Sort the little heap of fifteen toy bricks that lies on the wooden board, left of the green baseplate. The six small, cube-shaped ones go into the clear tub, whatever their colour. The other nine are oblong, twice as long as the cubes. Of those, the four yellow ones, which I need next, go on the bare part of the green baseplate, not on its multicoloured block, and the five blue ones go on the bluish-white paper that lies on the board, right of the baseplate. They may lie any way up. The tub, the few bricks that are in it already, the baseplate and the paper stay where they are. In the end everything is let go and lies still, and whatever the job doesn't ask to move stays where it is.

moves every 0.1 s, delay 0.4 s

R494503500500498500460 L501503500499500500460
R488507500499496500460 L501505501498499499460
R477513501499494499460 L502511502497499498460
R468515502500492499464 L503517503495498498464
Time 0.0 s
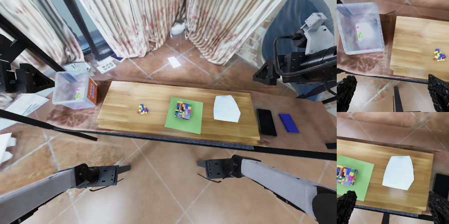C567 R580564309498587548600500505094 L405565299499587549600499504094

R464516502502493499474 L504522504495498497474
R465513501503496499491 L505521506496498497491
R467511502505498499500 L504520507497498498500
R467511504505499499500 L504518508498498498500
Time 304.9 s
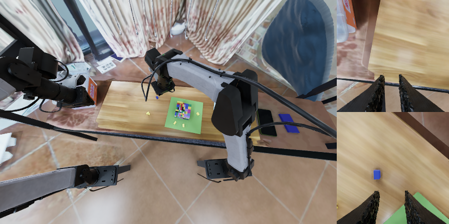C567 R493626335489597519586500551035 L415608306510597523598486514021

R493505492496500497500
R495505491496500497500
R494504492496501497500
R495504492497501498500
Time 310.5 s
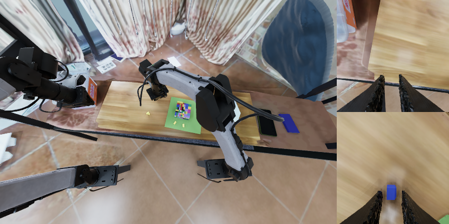C567 R486638333492599513586500552028 L415608306510597523598486514021

R500501500500500500491 L513504499499510502493
L518507498498514503500
R501494500 L523509497497516504500
R502487500 L525512496497517505500
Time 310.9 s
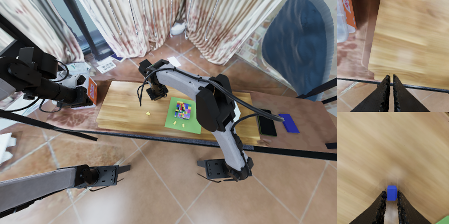C567 R485638333492599513585500552013 L415608306510597523598486514003

R502474500 L525515496496517505500
R502460500 L525517495496517506500
R514456498 L521518495495515506500
R528458493 L519517495496514506500
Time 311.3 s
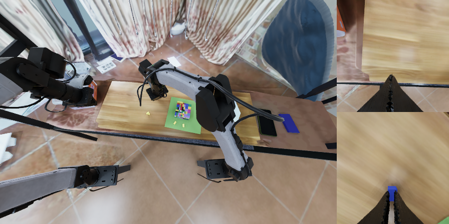C567 R485638333491599513585500552008 L421608306512597522599487502000

R537461490498499497500 L514515497497512505500
R545456491 L514515497497511505500
R548452495502498501500 L515515498497512505500
R548455495503497502500 L516515498497512505500
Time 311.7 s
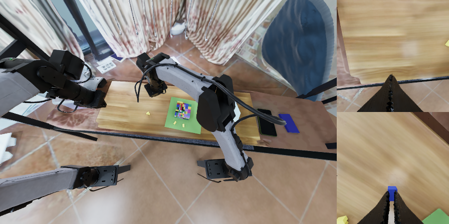C567 R484632334490598514585501552008 L431610305513598517598490485000

R546462496503496503500 L516514499498512505500
R545469496504496503500 L516513500499512505500
R542473497504495503500 L516512501499512505500
R541474500505495503500 L516512502500512505500
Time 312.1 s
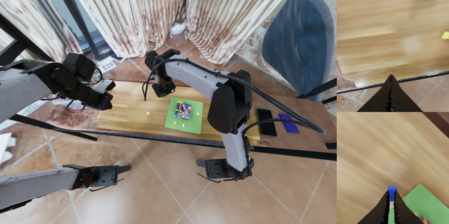C567 R497627331495599511587499550008 L436613304512598513596492475000

R541475501506495504500 L517511504500512504500
R540476500506495504500 L517510505501512504500
R542477500506495504500 L518509507501512504500
R541477501507495504500 L519508508502512504500
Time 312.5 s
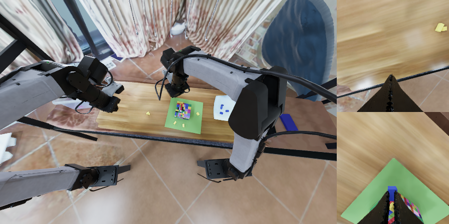C567 R512624328497600508587499550008 L442615302511599509593493465000

R540478500507495504500 L519506509502512503500
R541479499507494503500 L519506509503512503500
R541480499507494503500 L520506509502512503500
R540482499506494503500 L520506509502512503500
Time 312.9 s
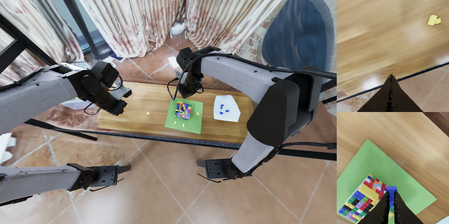C567 R526623327496600507587500550008 L448618300509600505589494455000

R541484499506494502500 L520507509502512503500
R541486498506494502500 L520507507502513503500
R540487497506494502500 L519508507502512504500
R540488497506494502500 L520508507502513504500
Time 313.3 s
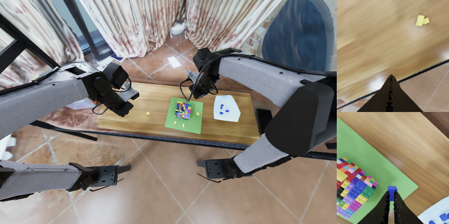C567 R541623326495600507587500550008 L453620300507600503584496445000

R540490498507493502500 L520509507502513503500
R539491498506493502500 L519509507501512503500
R540492497506493502500 L519510507501512503500
R540493498507493501500 L520511507501513503500
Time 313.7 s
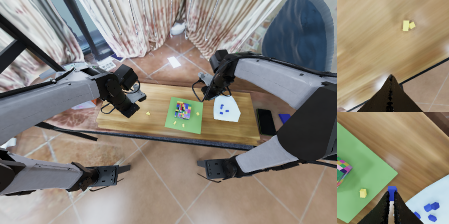C567 R555624324495600507587501549008 L459622300506600501577497436000

R539493497507493501500 L520511506502513503500
R535493498507493501500 L518511506502513503500
R530492500507493501500 L516510506502512503500
R524492501507493500500 L514509507502511503500
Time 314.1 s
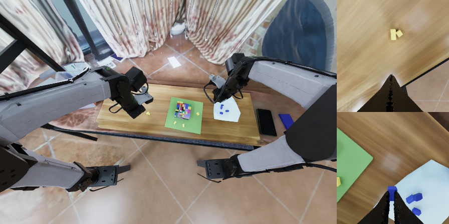C567 R568626323494600506587502550008 L465624300504600500570497429000

R519492500506494500500 L512508507502509503500
R512492500505494500500 L509507507502507502500
R510492500505495501500 L507506506502505502500
R509493500505495501500 L506506506502504502500
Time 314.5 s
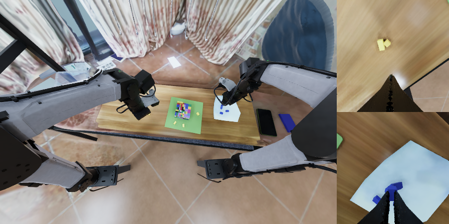C567 R580629321493600507586502550008 L470627299502600499562498422000

R510495499504496501500 L507507506502503501500
R509495499504497501500 L508507506502503501500
R508495499503497501500 L508507506502503501500
R508496499503497501500 L508507506502503501500
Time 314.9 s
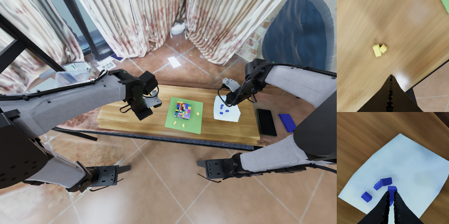C567 R584629321494599508585501552008 L472628299501600499558498419000

R508497499503497500500 L508507506502502501500
R506496499503497500500 L507506507
R503496499502497501500 L506505507
R502495499502497501500 L505505507
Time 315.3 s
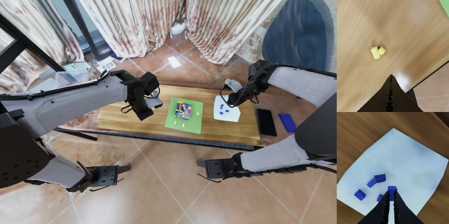C567 R587630321493599510585501553008 L473628299501600499558499418000

R501495499502497501500 L505504506
R501495499502497501500 L505505506
R501495499502497501500 L505505506
R501495499502498501500 L505505506
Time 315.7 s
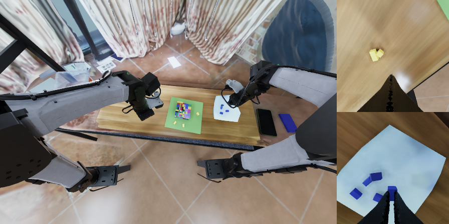C567 R589630321493599510585500553008 L473629299501600499557498418000

R501495499 L505504506
R501495499 L505505506
R501495499 L504504505
R501495499 L502503505
